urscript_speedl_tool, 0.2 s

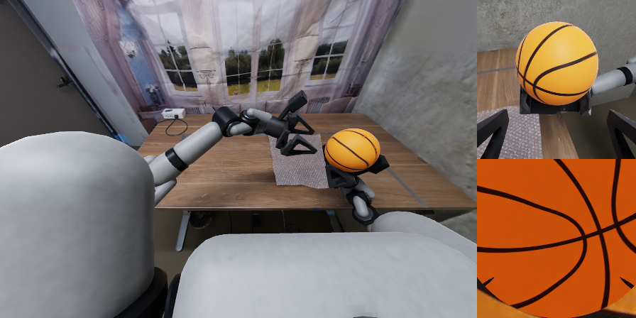R 273 304 311, -73 -66 21, 29 -2 96, 89. L 210 255 328, 93 23 -28, -29 0 -96, 89. Base. Camera 523, 0 71 70, 100 0 0

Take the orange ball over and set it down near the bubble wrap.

speedl(in_tool([0.019, -0.002, -0.014, 0.00, 0.01, -0.03]), a=5) # right
rq_move(3) # right
speedl(in_tool([0.005, -0.003, 0.028, -0.03, 0.00, 0.02]), a=5) # left
rq_move(2) # left
set_base([0.000, 0.000, 0.00])
